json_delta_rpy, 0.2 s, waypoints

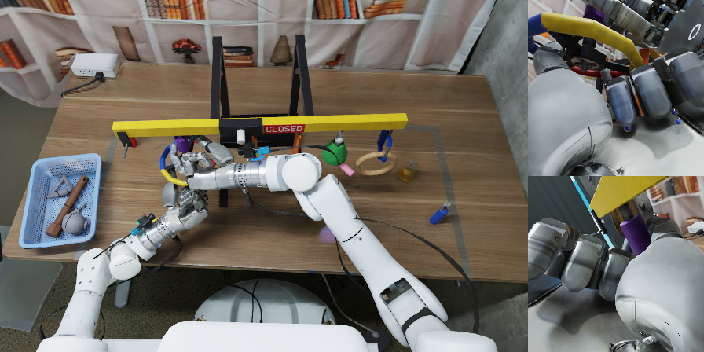R 490 189 307, 67 66 32, 61 -75 25, 25, tips -55 -144 235, -53 -177 234, -27 -142 137, -6 -144 132, 16 -145 128. L 483 186 228, 59 -1 81, 0 -100 -1, 62, tips -56 133 229, -55 207 229, -21 153 128, -1 156 123, 20 157 118. Camera 0 -1 1015, 50 1 -87, 2 -100 0

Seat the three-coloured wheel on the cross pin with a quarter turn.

{"right": {"position": {"x": 0.9, "y": 0.1, "z": -2.0}, "rotation": {"roll": -0.2, "pitch": -0.1, "yaw": -0.3}, "grip": 0.20, "thumb": {"thumb_x": 0.2, "thumb_y": 0.0, "thumb_z": 0.0}, "index": {"index_x": 0.1, "index_y": 0.1, "index_z": 0.0}}, "left": {"position": {"x": -0.6, "y": 2.0, "z": -0.7}, "rotation": {"roll": -0.3, "pitch": 0.0, "yaw": 0.3}, "grip": 0.69, "thumb": {"thumb_x": 0.3, "thumb_y": 0.7, "thumb_z": 0.0}, "index": {"index_x": 0.3, "index_y": -0.6, "index_z": 0.0}, "middle": {"middle_x": -0.1, "middle_y": 0.1, "middle_z": -0.2}, "little": {"little_x": 0.0, "little_y": 0.1, "little_z": -0.1}}}
